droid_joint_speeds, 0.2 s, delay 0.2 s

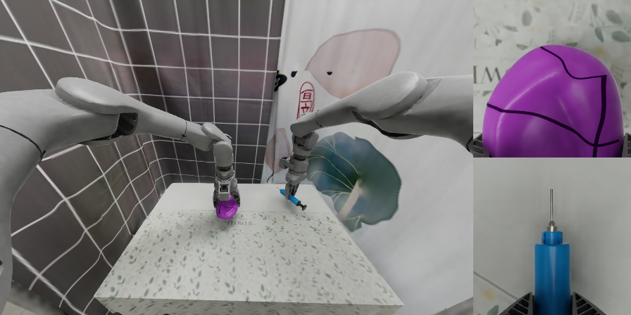R joints 63 -16 -151 -59 113 -58 25, 584 -258 78, 1 -1 -100, 53 -85 1, 28. L joints -59 24 128 -88 3 -28 -55, 523 76 78, 9 0 -100, -3 100 0, 108. Base. Camera 44 23 614, 88 1 -48, 1 -100 -1

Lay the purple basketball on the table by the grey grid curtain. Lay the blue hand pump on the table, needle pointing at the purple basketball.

[0.03, 0.10, 0.00, -0.10, -0.24, 0.15, 0.18, 0.81, 0.05, -0.04, 0.00, 0.26, -0.01, -0.13, 0.00, 0.14, 0.000, 0.000, 0.00]
